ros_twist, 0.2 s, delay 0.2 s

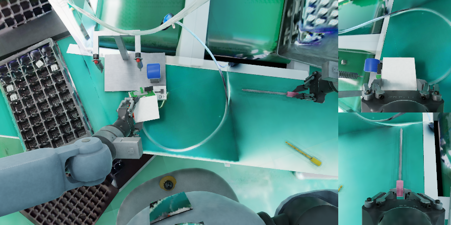R 270 -475 40, 13 32 -94, 91 -42 -2, 15. L 367 -3 122, 42 -46 -78, -82 18 -54, 72. Camera 154 -17 1129, 17 -6 -98, -33 -94 0

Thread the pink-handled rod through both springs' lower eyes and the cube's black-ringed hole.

right_twist: {linear: {x: -0.001, y: 0.001, z: 0.014}, angular: {x: 0.00, y: -0.01, z: -0.01}}
right_gripper: {position: 0.002}
left_twist: {linear: {x: 0.005, y: 0.009, z: -0.005}, angular: {x: -0.02, y: 0.11, z: 0.23}}
left_gripper: {position: 0.060}
